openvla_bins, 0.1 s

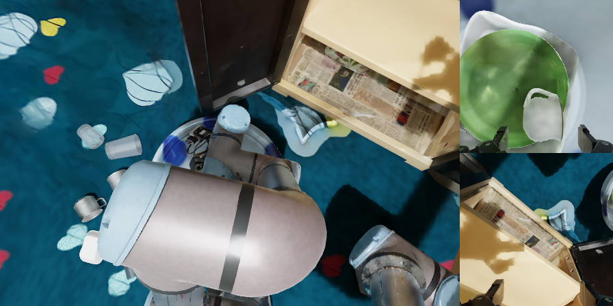R 463 -111 523, -10 -23 97, -99 15 -7, 87. L -66 52 1007, -25 43 86, -91 20 -37, 82. Camera 1101, 0 -25 -97

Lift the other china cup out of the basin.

128 128 128 128 128 128 255 126 132 135 128 128 128 239
